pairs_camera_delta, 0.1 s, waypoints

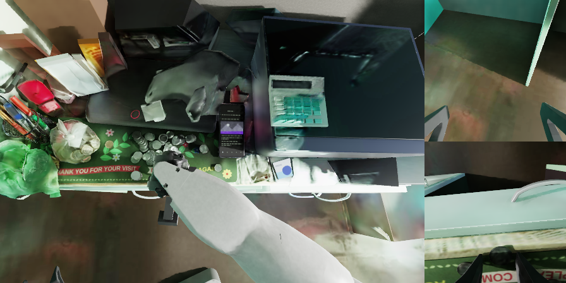R -101 111 559, -11 26 96, -99 -11 -8, 32. L -575 456 673, -42 -51 74, 90 -28 32, 89. Base. Camera 590, 10 -26 -96

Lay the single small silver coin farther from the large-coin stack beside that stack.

R: position x=+0 y=+0 z=+0 rotation rx=-0.5 ry=+0.3 rz=+0.2 grip=-1 | L: position x=-1 y=+0 z=-1 rotation rx=+0.0 ry=+0.0 rz=-0.1 grip=-1 | base forward=+0 left=+0 turn_left=+0.0
